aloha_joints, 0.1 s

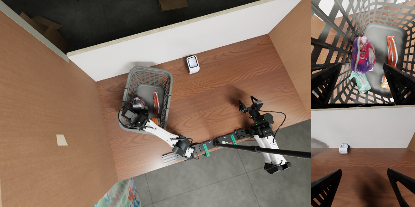R joints 0 2 0 -5 -3 0, 243 -249 167, 99 3 -12, 3 -100 1, 94. L joints 43 115 106 -55 24 48, 404 528 193, 58 -3 -82, -18 -98 -9, 94. Camera 183 463 1190, 21 -7 -97, -29 -96 0
[0.754, 2.007, 1.851, -0.956, 0.414, 0.846, 1.00, 0.003, 0.030, -0.001, -0.088, -0.053, -0.002, 1.00]

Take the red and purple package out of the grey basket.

[0.745, 2.037, 1.750, -0.847, 0.408, 0.847, 1.00, 0.003, 0.030, -0.001, -0.088, -0.053, -0.002, 1.00]
